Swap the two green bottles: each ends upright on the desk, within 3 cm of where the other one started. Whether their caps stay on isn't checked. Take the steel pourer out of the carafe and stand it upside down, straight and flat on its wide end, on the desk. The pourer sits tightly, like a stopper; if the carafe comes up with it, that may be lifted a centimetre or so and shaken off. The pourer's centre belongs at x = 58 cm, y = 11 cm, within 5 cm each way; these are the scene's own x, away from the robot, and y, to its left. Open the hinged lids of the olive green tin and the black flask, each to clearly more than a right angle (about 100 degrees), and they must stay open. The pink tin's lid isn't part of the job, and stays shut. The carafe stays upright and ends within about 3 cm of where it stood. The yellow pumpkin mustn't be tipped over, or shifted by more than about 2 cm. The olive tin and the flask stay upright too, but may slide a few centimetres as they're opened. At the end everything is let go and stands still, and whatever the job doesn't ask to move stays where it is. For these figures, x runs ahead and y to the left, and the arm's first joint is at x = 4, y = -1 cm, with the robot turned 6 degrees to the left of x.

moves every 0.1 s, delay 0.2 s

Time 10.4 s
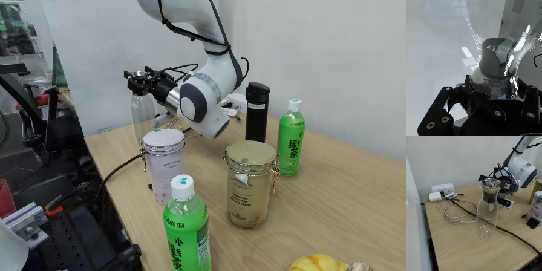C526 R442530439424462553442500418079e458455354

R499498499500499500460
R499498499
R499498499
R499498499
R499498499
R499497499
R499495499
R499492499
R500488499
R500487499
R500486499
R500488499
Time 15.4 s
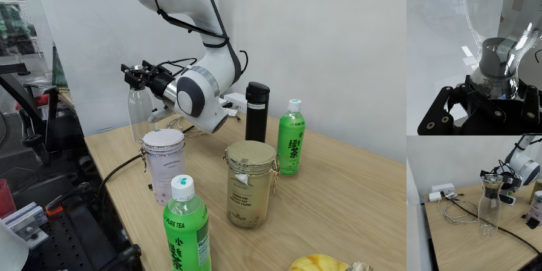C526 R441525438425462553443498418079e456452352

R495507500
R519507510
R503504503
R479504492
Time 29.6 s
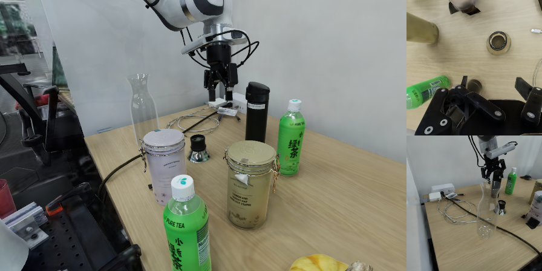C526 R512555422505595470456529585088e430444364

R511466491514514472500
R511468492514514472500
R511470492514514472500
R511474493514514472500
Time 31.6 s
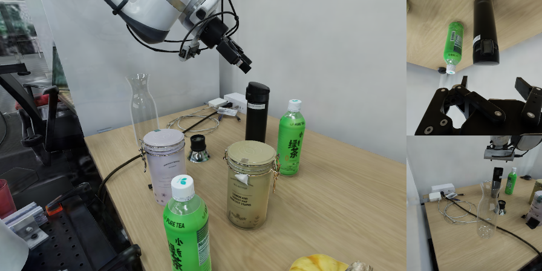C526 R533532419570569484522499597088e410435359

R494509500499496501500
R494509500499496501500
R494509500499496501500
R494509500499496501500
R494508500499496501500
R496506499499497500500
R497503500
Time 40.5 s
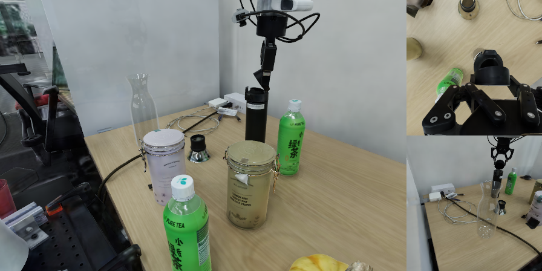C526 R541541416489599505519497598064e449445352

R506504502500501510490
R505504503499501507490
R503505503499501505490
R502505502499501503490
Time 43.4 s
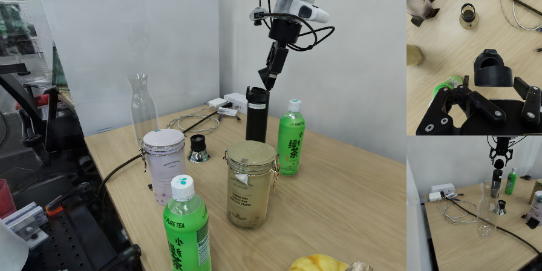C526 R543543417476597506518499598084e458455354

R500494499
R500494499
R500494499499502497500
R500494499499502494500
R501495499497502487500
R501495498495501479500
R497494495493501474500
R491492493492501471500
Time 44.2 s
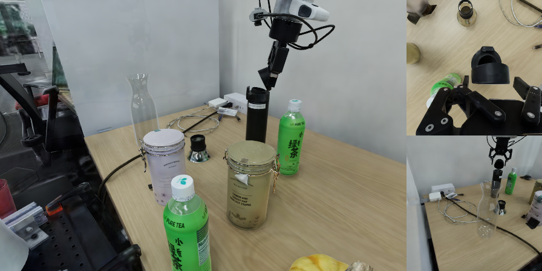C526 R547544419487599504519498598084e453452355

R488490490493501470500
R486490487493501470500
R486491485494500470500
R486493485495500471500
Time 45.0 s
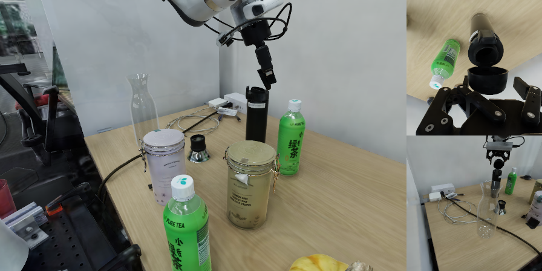C526 R549542419543590490521501598084e432441359

R489497493498498477500
R492499494498498480500
R495500494498498485500
R496500495499498489500
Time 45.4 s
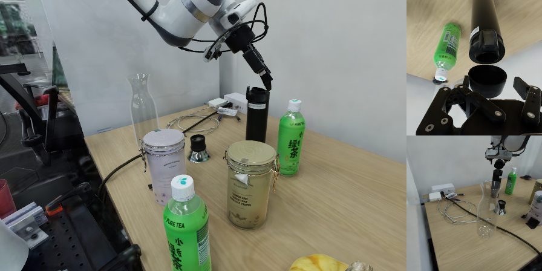C526 R547540418563576486522500598084e422441364

R498500495499498493500
R498499494500497496500
R497499494501497498500
R496498494501497499500
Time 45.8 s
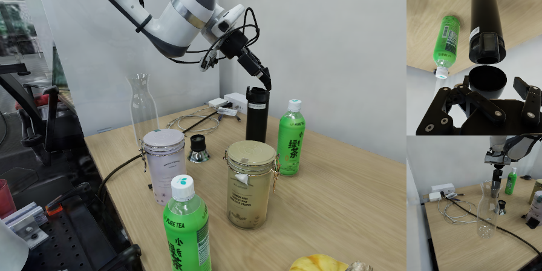C526 R547540418570570484522500598084e416444368

R495498494
R494499495
R494500496501497500500
R493500496501497500500
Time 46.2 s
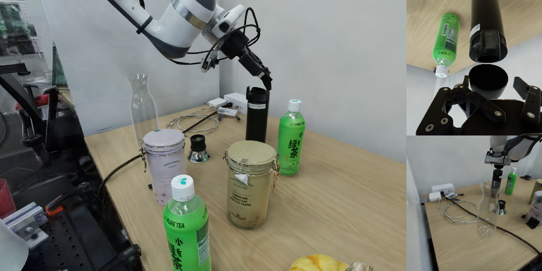C526 R547540418570569484522500598084e416445369

R493500496
R494500496
R494499496
R495499496
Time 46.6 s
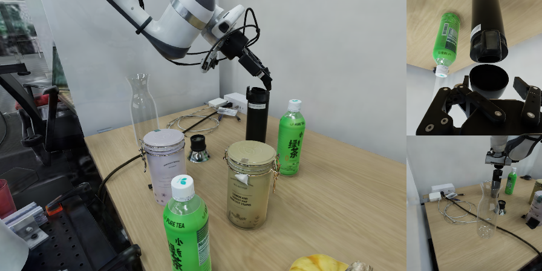C526 R547540418571569485521500598084e416445369

R495499496
R494500497
R494500497
R494500497
R495500497
R495500496
R495500496
R495499497
R495499498
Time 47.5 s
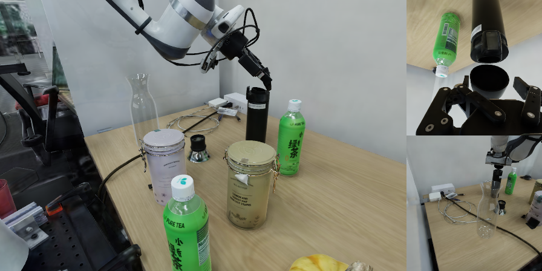C526 R547540417571569485520500598084e415444369

R495499498
R495499498
R496499497
R496499498
R496499498
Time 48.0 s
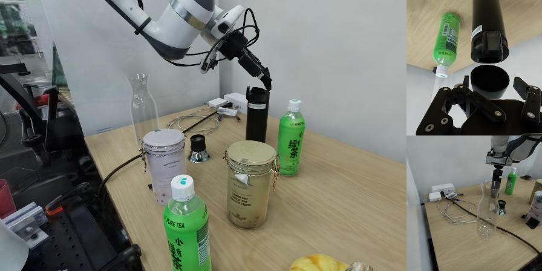C526 R547540417571569486520499598084e415444369

R497498499
R497498499
R497498499
R497498499501500501460
R497499499501500501460
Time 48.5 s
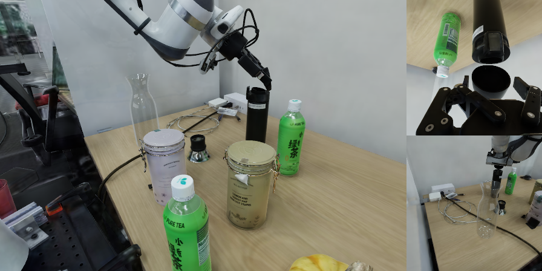C526 R546540417571569486520499598084e415444368

R497499499501500501460
R497499500501500501460
R497499500501499501460
R497499500501499501460
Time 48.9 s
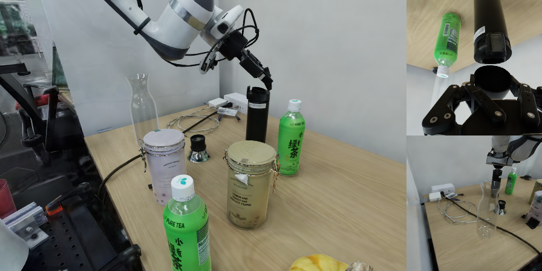C526 R546540417571569486520499598064e415444368

R497499500501499501460
R497499500
R497499500
R498499500
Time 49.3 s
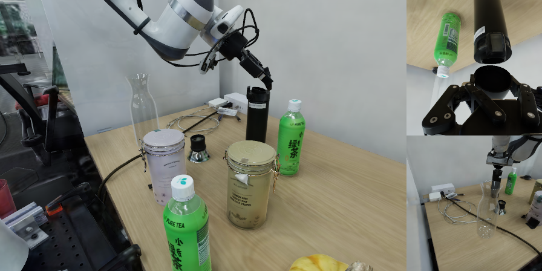C526 R546540416571569487520499598064e415444368

R498499501
R499499501500500502490
R500499501500500503490
R502500501501500508490
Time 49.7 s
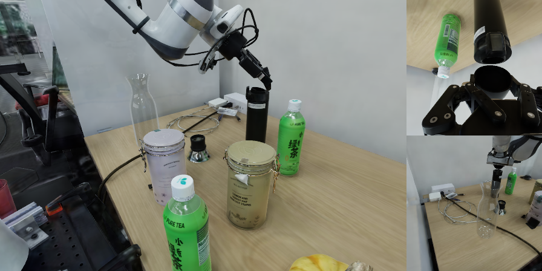C526 R546540416571569487520498598064e415443367

R503501501502500512490
R504501500503500516490
R504501499503501518490
R503502500503501519490
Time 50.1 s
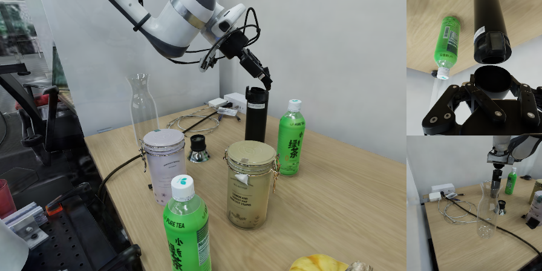C526 R546540416566574489519497598064e418441364

R503502501503500520490
R503503502502500520490
R503503502502500520490
R504504503502500520490
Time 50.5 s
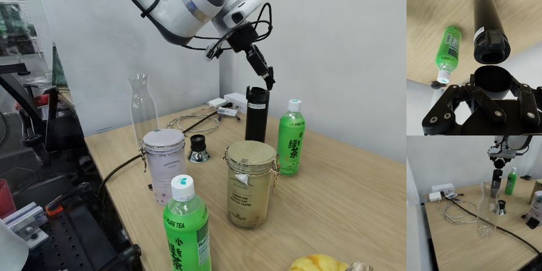C526 R547540415553584492520497598064e426438359

R504504503502499520490
R504504503503499520490
R504505503503499520490
R504505503503499520490
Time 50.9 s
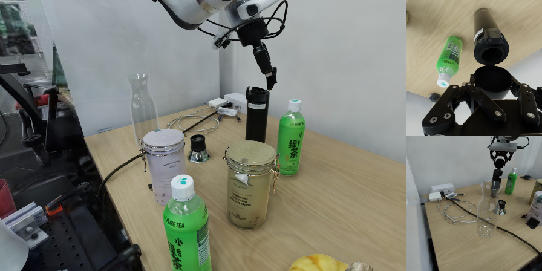C526 R548540415538592494521497598064e433438355

R505506504503499520490
R506508506503499519490
R507510508504498519490
R508513509504498519490
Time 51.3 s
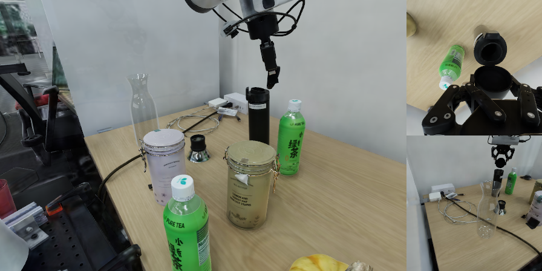C526 R548539413522598497522498598064e439439353

R508514509504498520490
R508514509504498520490
R508515510504498520490
R507515510504498520490
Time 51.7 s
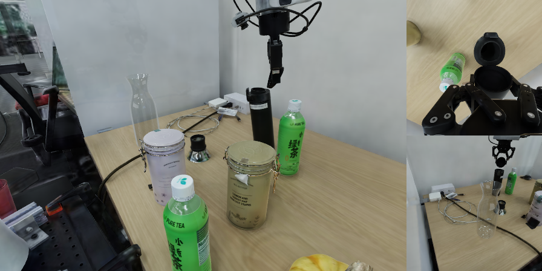C526 R549539413506600500522498597064e445443353

R507515511505498520490
R506515511505498518490
R506515511505498516490
R504514511504498513490
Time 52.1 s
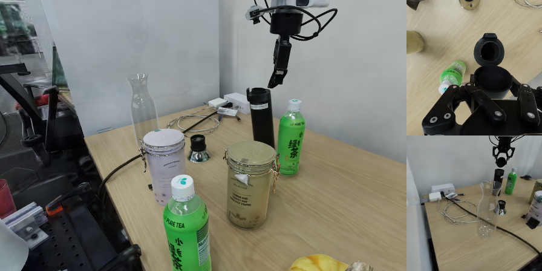C526 R550540413490599503523499597064e453449353

R502514512503498511490
R500513512503498508490
R499513512503498507490
R498513511503498506490
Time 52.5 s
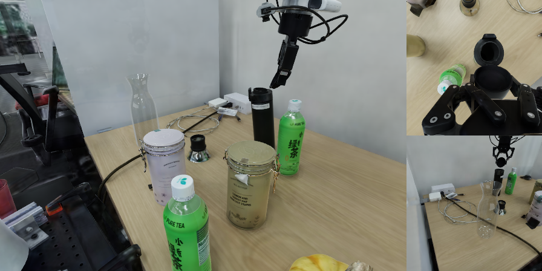C526 R551541413483599504523500597064e458455353

R497513510503498506490
R497513509503498506490
R497513509503499506490
R497513508503499506490
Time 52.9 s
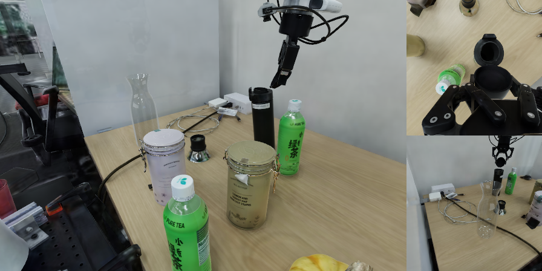C526 R551541413483598504522500597064e459456353

R497513508503499506490
R497513508503499505490
R497513508503499505490
R497513508503499505490
R497513508503499505490
R497513508503499505490
R497513508502498505490
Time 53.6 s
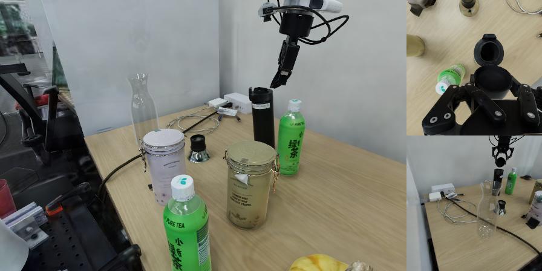C526 R551541413482598504523500597064e459457353

R498512506502498504490
R498512506501499503490
R498512506
R498512506
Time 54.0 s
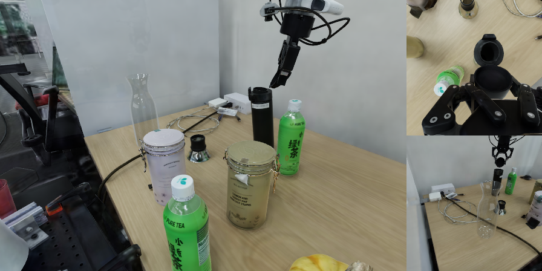C526 R551541414480598505522499598064e460458353

R497512506
R497512506
R501512504
R504511503
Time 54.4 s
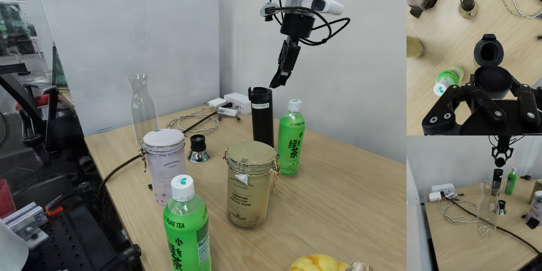C526 R551541414480598505522499598064e461459353

R510511501
R516510499
R517509498
R516508498
R510507500
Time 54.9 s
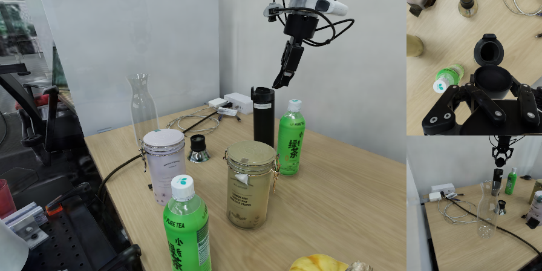C526 R555542413479598506523499597064e463462353

R505505502
R501504503
R499504503
R499504503
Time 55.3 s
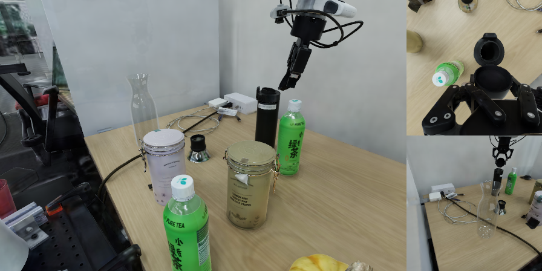C526 R557542413479598506523499597064e466465353

R499504502
R500504502
R500504502
R500504502
R499504502
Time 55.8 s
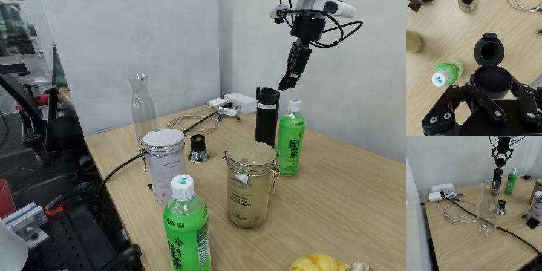C526 R557542413479598506522499597064e466466353

R499504502
R499504502
R499504502
R499504502
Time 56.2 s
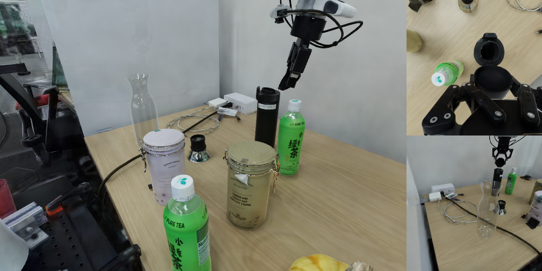C526 R558542413479598506522499598064e466467353

R499504501501499501523
R499504501501499501523
R499504501501499501523
R499503501500500501516
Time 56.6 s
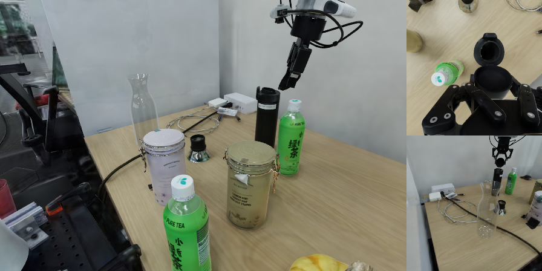C526 R557543413479598506522499598071e467467353

R500500501500500500508
hold
R501498500
R501498500
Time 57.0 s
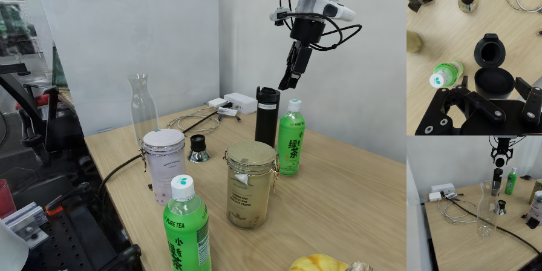C526 R557544413478597506521499598087e467467353

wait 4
R499492500
R496487501
R491471502
R485457502
R479442498500501502500
R475432494501502504500
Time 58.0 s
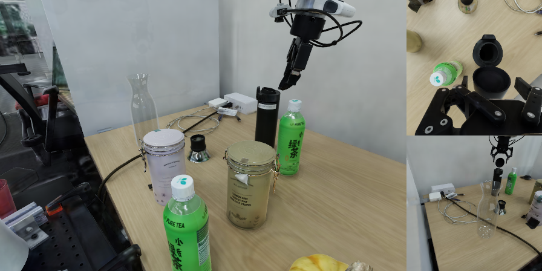C526 R557539414479597506520498598087e466466352

R472443469503505511500
R471459446506507519500
R471488426509509525500
R471512415511510528500
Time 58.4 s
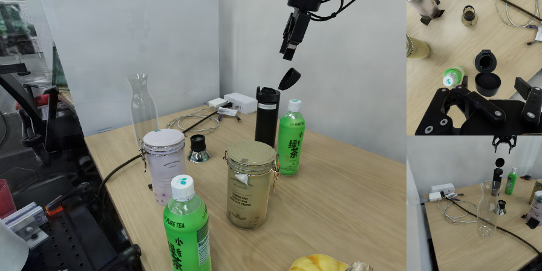C526 R550522410471595509522498598087e465460348

R469528413512510529500
R464535417512509529500
R462535422512508529500
R462533425512508528500
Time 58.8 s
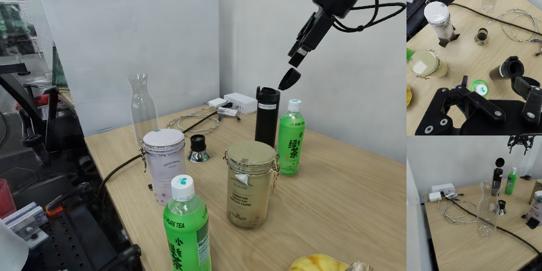C526 R546527383447582522532496595087e470457337

R464533427511508528500
R467535427511509527500
R472535434510508526500
R476535441510508525500
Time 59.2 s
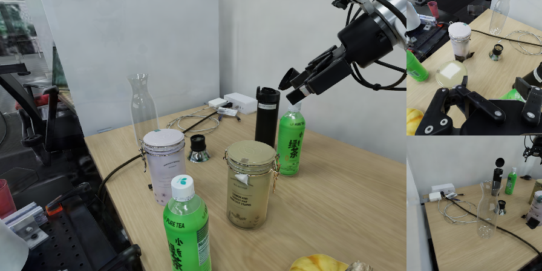C526 R537537358428560535541496591087e476461326

R482532457508506521500
R488529470507504518500
R494522485504502513500
R498515495502501509500
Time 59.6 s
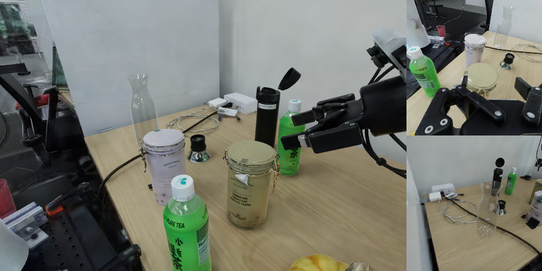C526 R530547341420538546549498587087e482471317

R501508501500500505500
R502501503498499503500
R502498503497500502500
R502497502497500502500
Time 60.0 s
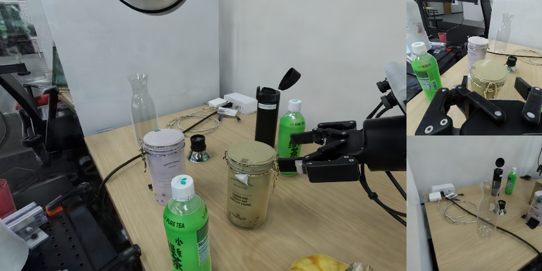C526 R530552339418530548550497587087e485479313

R501498501497501502500
R500499501497501502500
R500500501497501502500
R500500500497501502500
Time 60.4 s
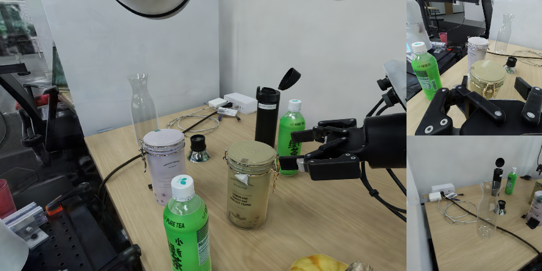C526 R530551340418531548549497587087e485480313

R498504503497502502500
R495508505497502502500
R491513509497503502500
R487517513497503502500
R487518514497504501500
R486515514497503501500
R485510513497503500500
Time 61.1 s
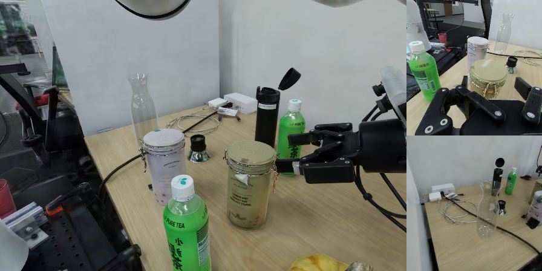C526 R528554341417529548550498587087e485480314

R486505511497502499500
R488502508497502498500
R488499507497502498500
R487498507497502498500
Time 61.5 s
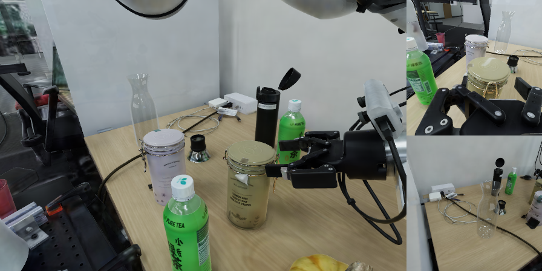C526 R525557344417528549550499586087e485479316

R487499506497502498500
R488499505496502498500
R488500504496502499500
R490500502496502499500
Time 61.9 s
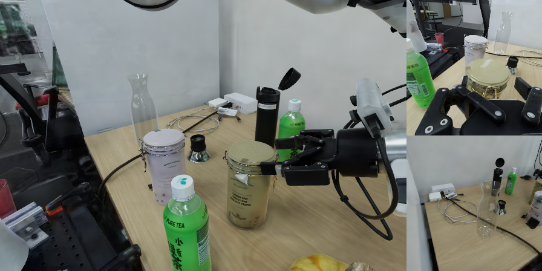C526 R524557346417528549551498586087e484477317

R491500501496502498500
R493500501496502498500
R493500501497502498500
R493500501497501498500
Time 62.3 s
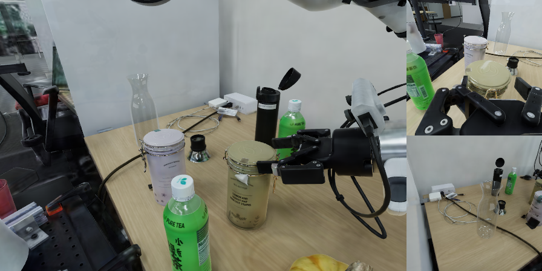C526 R523557346418528549551499586087e484476318

R494500501497501498500
R494500501496501498500
R494500501496501498500
R494500501496501498500
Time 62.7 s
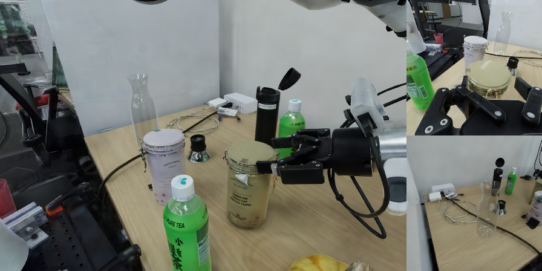C526 R523557346418528549551498586087e484475318

R494501500496502498500
R494501500496502498500
R494501500496502499500
R494500501496501499500
R494500501497501498500
R494500501497501498500
R494500501497501498500
R494500501496501499500
R494500501496501499500
R493500501497501499500
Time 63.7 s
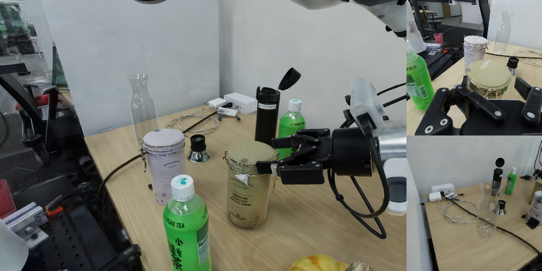C526 R523557346418528549551498586087e483475318

R493501500497502500500
R493502499497502500500
R493502499497502500500
R493502499497501500500
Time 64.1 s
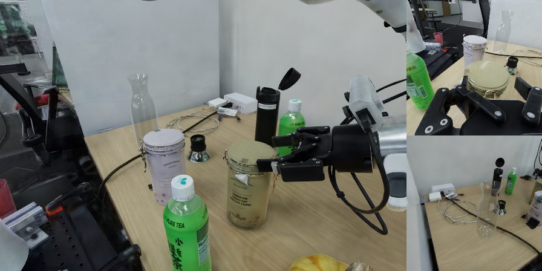C526 R523557346418529549551498586087e483474319

R493502500
R493502500
R491502500
R489502501
R486502501
